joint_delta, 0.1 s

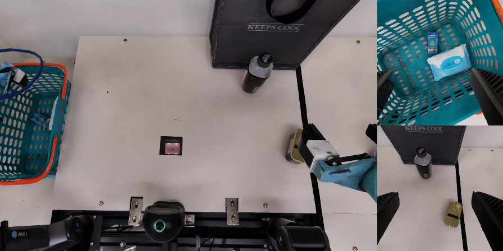R joints -1 42 -66 -1 70 0, 209 -287 465, 76 0 -65, 1 -100 2, 94. L joints 22 99 -80 13 62 -47, 340 479 263, 15 27 -95, 90 -43 2, 94. Camera 111 -27 840, 28 1 -96, 1 -100 -1

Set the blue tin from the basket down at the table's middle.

L522563494505469477500
